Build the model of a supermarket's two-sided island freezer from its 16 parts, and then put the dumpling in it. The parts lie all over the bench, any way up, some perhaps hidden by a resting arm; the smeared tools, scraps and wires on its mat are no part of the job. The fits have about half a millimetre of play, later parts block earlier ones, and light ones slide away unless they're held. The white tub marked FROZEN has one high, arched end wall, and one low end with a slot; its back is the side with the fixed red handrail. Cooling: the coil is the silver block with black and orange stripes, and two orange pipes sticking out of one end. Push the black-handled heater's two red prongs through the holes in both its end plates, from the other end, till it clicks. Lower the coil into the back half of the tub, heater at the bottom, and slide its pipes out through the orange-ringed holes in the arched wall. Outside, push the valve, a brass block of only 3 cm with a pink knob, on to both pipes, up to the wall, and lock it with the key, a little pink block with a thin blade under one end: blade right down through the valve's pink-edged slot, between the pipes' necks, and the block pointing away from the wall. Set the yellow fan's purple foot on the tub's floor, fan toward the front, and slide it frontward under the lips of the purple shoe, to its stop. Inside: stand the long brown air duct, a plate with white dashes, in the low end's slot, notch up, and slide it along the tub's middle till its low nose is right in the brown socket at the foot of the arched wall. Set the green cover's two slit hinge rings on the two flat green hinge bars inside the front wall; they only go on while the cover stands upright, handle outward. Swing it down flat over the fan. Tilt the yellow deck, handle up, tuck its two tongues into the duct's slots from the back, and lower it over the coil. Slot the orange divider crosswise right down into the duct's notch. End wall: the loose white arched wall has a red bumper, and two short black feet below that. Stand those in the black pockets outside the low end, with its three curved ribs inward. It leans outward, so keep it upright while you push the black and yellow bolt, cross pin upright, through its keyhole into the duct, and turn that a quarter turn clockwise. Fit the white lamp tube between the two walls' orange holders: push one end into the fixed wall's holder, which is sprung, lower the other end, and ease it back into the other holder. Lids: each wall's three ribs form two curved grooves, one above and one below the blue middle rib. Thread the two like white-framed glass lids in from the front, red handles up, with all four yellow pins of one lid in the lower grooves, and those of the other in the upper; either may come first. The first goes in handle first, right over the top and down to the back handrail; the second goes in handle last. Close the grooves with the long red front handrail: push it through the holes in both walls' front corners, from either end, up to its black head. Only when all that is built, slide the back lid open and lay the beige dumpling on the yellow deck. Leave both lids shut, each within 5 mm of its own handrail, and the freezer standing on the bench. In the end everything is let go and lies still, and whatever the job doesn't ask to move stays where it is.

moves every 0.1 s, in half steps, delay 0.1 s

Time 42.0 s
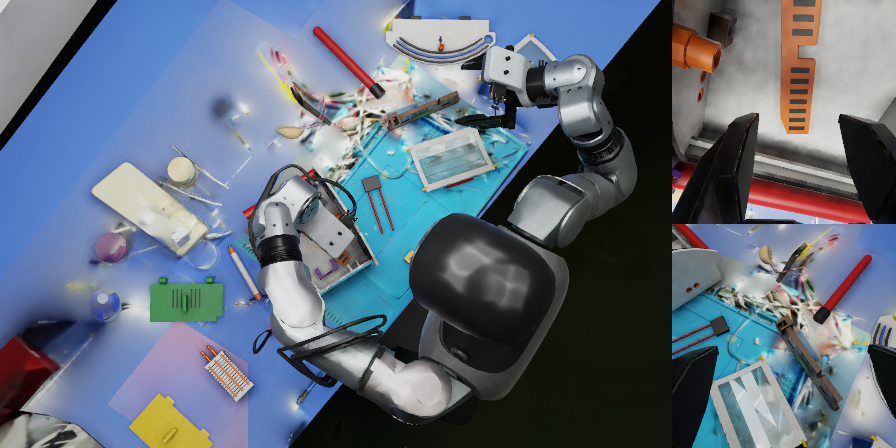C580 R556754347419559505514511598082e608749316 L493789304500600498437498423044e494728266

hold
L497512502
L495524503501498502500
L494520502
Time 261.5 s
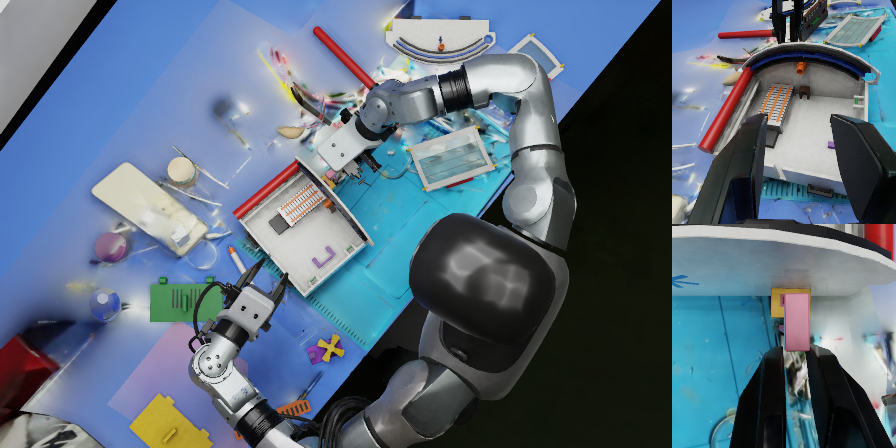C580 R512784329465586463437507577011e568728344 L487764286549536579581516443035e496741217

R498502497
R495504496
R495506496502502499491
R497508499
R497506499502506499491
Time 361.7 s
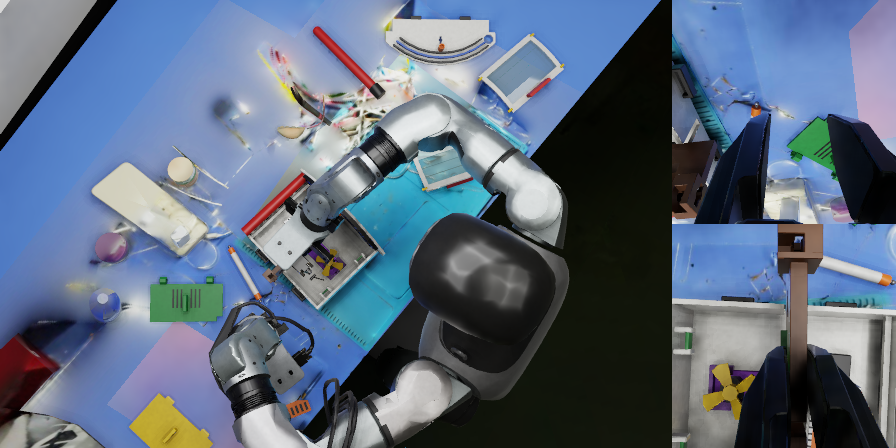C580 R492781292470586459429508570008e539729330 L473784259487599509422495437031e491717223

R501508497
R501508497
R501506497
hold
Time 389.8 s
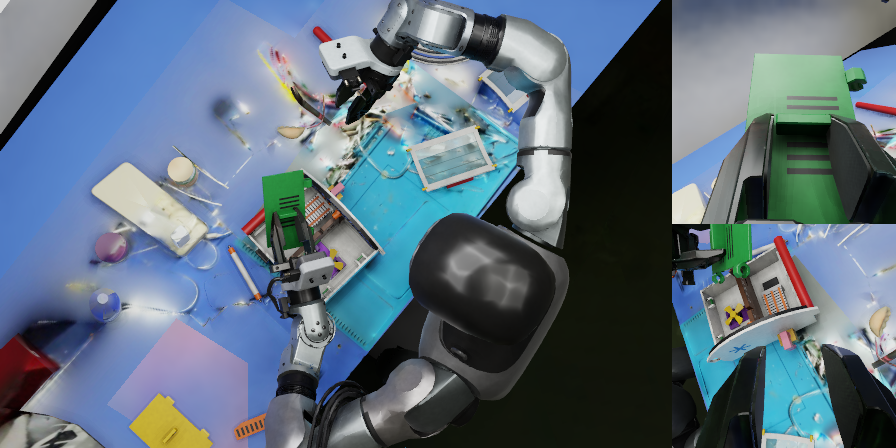C580 R512744338452569446465542584029e571711344 L490756308480488597592532522028e492740224

L548500533500522514490
L538504528498514511490
L532504527498510508490
L531504525498508504490
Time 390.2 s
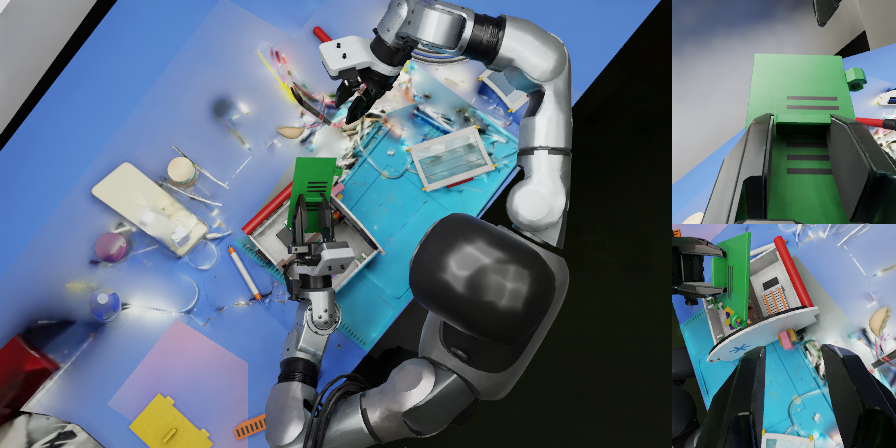C580 R512744338452569446465542584029e571711344 L501756314499486599591541507028e492743228

L528504520498506501490
L523506516498504501490
L519506514498504501490
L517504511
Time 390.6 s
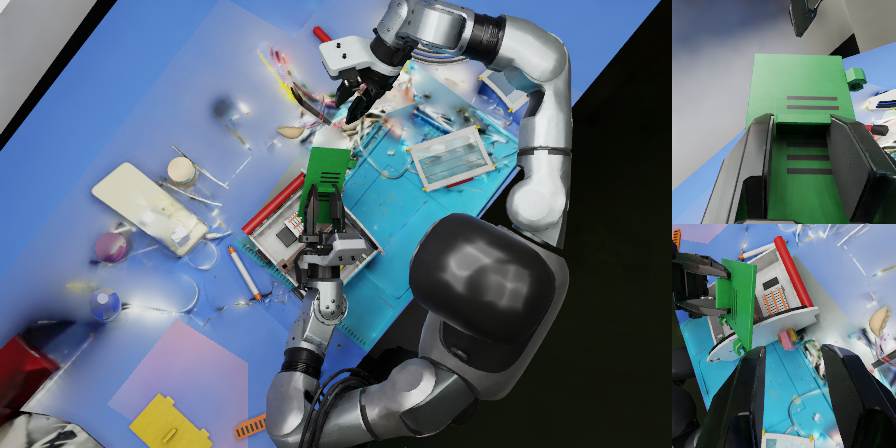C580 R512744338452569446465542584029e571711344 L506756317503486599590543503028e492744231

L514504510498502501490
L517504511498504501490
L515504512
L510506508
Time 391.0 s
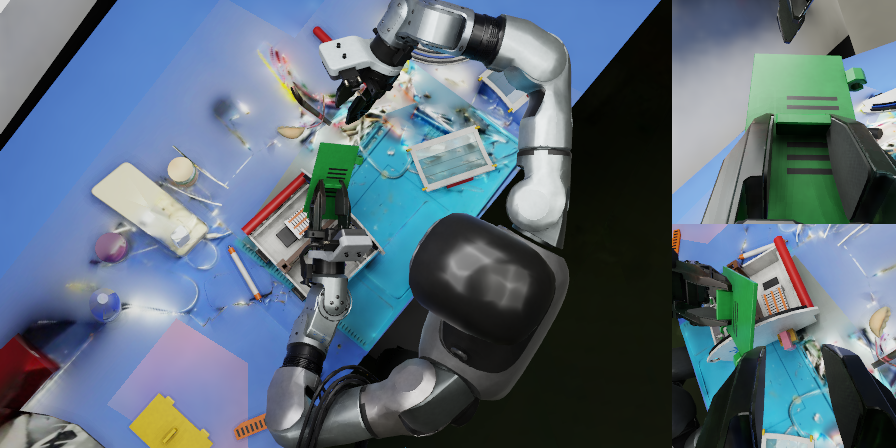C580 R512744338452569446465542584029e571711344 L508756318505486599590544501028e492745232

L503506505
L502504503
L502504503
L502504503
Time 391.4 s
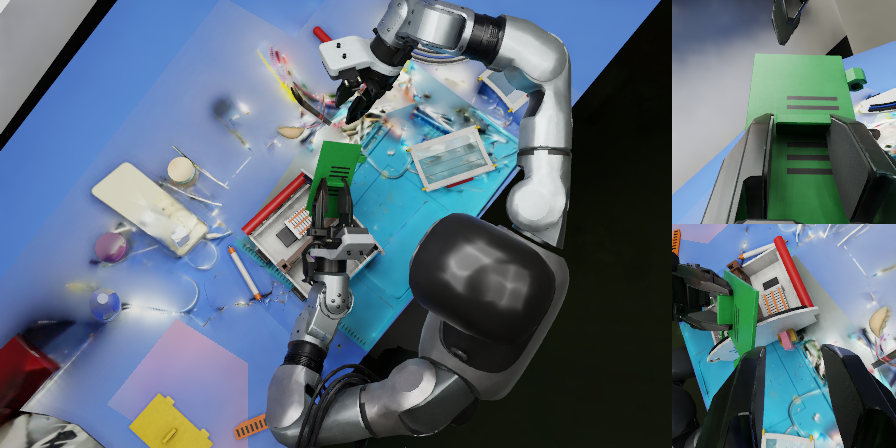C580 R512744338452569446465542584029e571711344 L509756319506486599589545501028e492745233

L502504503
L502504503
L502504503
L501504502
L501504502
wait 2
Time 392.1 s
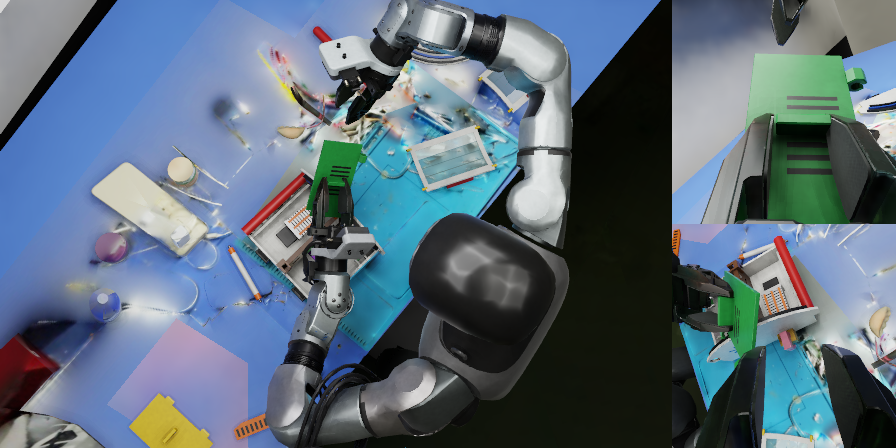C580 R512744338452569446465542584029e571711344 L509756319506486599589545500028e492745233

L499504503
hold
R506496498487502506500
R513494498474504512500
R517496493467506515494
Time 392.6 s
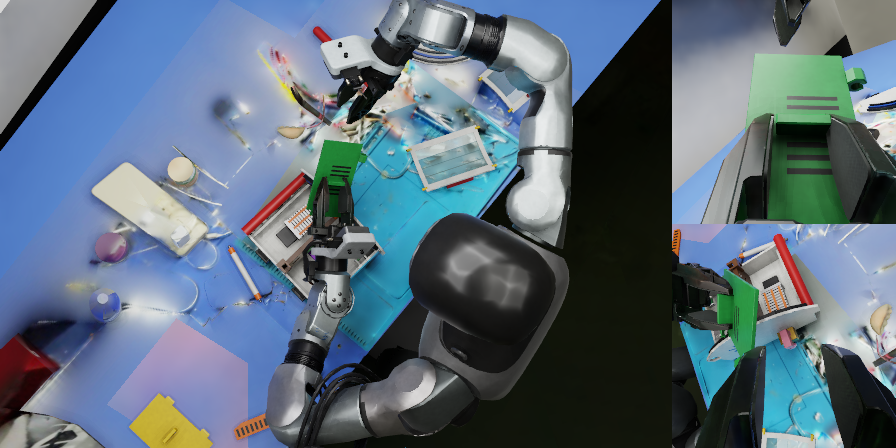C580 R513745338452568445466543584029e572711344 L509756319506487599589545500028e492745233

R517496489468506517494
R511496488474504515500
R507496486478502514493
R506498484482502512493
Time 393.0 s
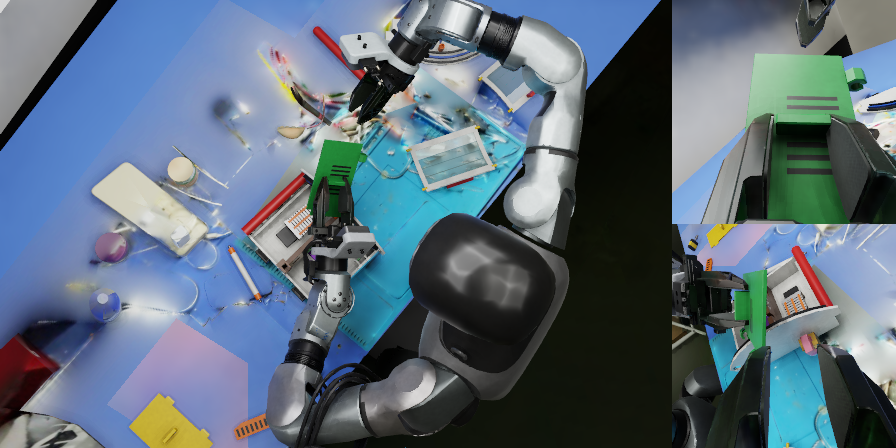C580 R517747338445553436467557575023e578714344 L509756320506487599589545500028e492745233

R508502487482504509500
R507500488485504510500
R503500491487504509500
R502498492487504509500
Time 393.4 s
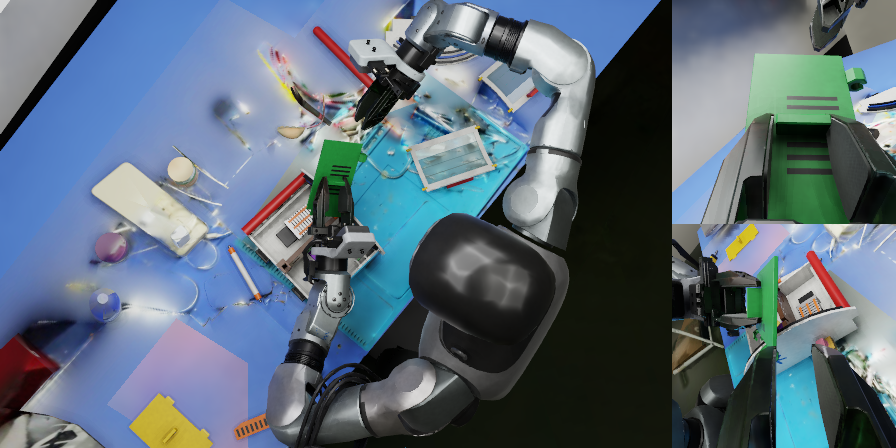C580 R519749336442545432466562570018e580715344 L509756320506487599590545500028e492745233

R502498492488504508500
R503500493488504508500
R501500494490504507500
R501500494490504507500
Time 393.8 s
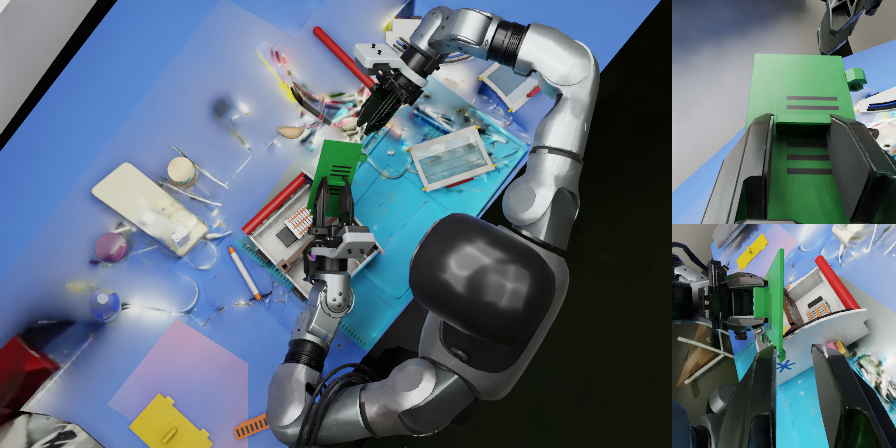C580 R520751334439537430464566566018e582717343 L509756320506487599590544500028e492745233

R501500494491502504500
R501500494491502504500
R501500494491502504500
R501498494493502504500
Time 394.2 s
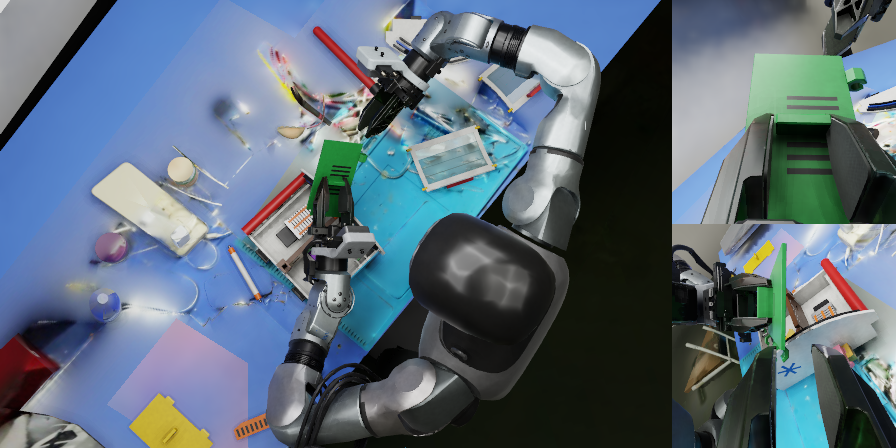C580 R520752333438533429463568563018e583717343 L509756320506487599590544500028e492745233

R498498494492502506500
R498498494489504505500
R498500494486504504500
R497498492486504504500
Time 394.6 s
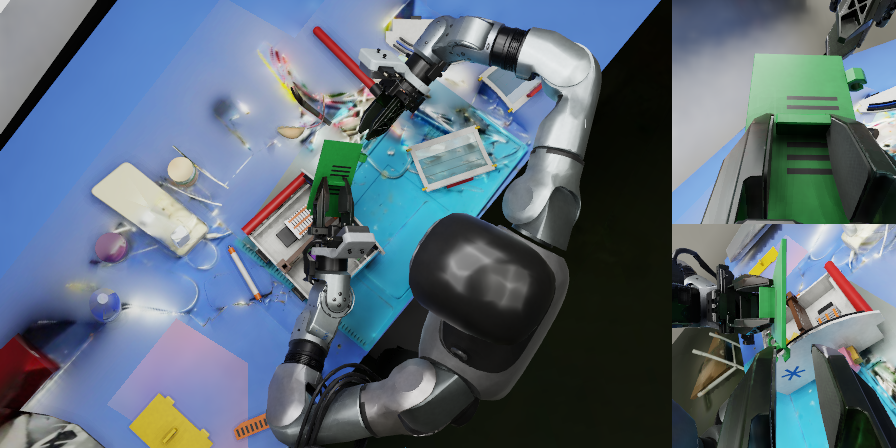C580 R520753332437528428463571560018e583718343 L509756320506487599590544500028e492745233

R497498492487504506500
R497498492487504506500
R497500492487502506500
R497498495491502504500
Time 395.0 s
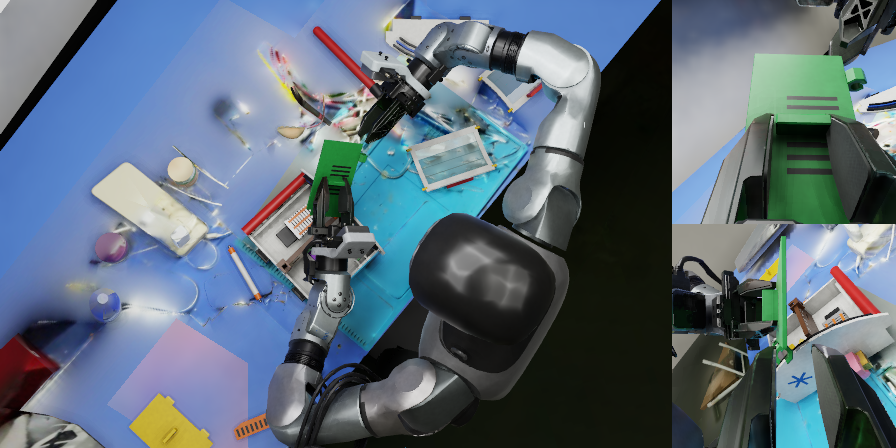C580 R520754331435522428462573556018e584720343 L509756320506487599590544500028e492745233

R498496497494502502500
R498494501
hold
hold
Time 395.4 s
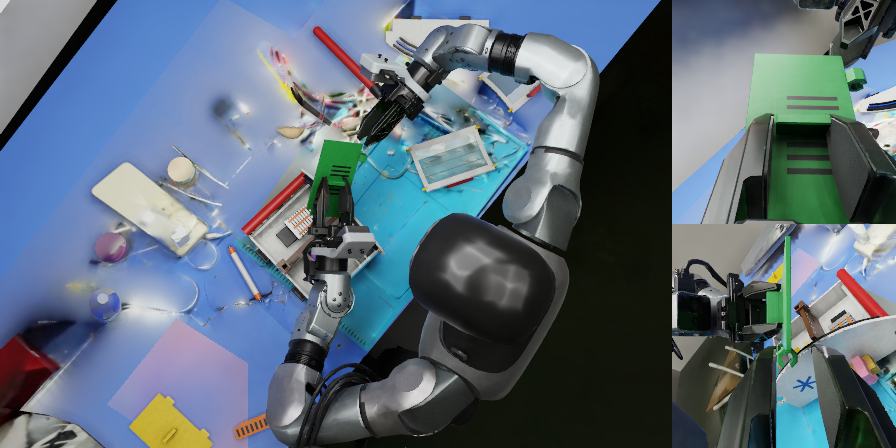C580 R520754330435520427461574554018e583721343 L509756320506487599590544500028e492745233

hold
hold
hold
hold
hold
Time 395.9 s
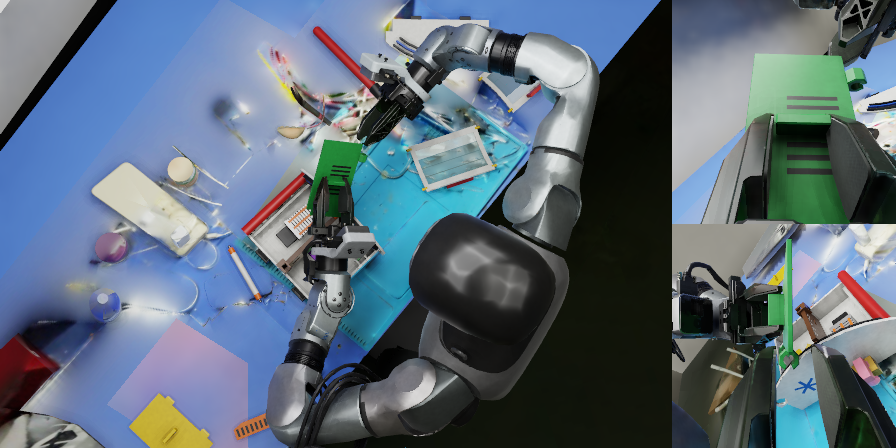C580 R520753330434519427461575554018e583721343 L509756320506487599590544500028e492745233

hold
R497502495
R493504490
R492504488
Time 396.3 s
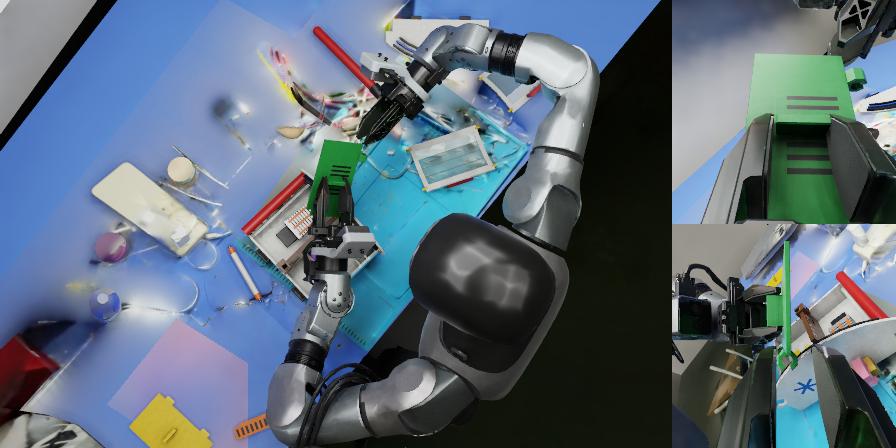C580 R519753330434519428462575554018e583721343 L509756320506487599590544500028e492745233

R491502487498498501500
R489502488
R489502488
R491500489
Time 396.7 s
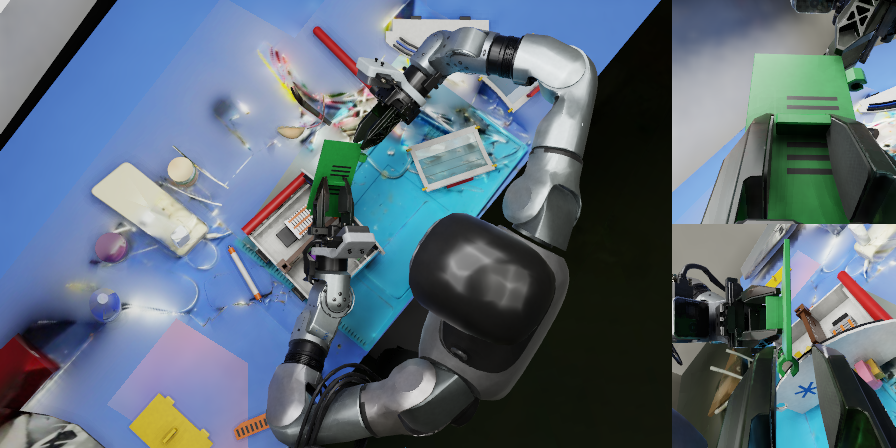C580 R518754329434519427462575554018e583721343 L509756320506487599590544500028e492745233

R492500488
R492500488
R492500488e498518501
R491500489e498518501
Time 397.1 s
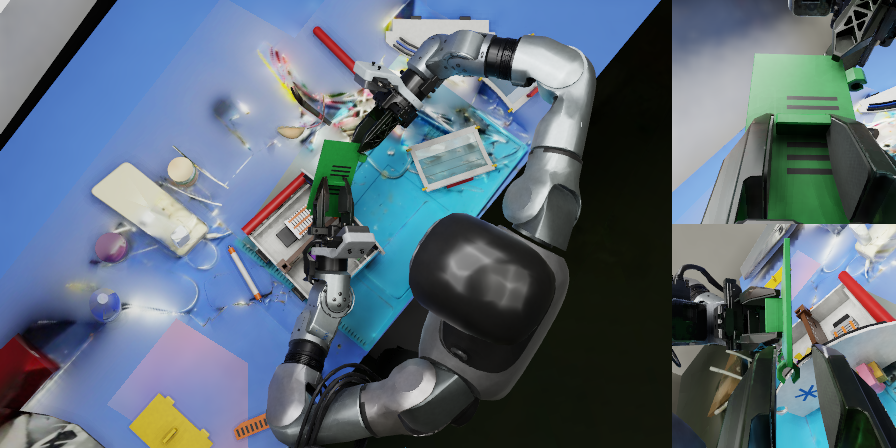C580 R517755328434519427463576554018e583722344 L509756320506487599590544500028e492745233

R492500491
R491498494
R492500491
R493502490
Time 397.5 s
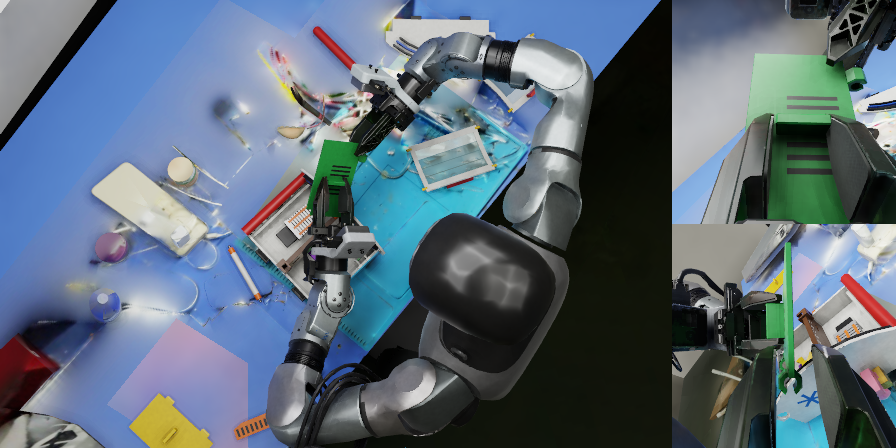C580 R516755327433518428463576553018e582724344 L509756320506487599590544500028e492745233

R492502488
R493500490
R494500492
R497498495
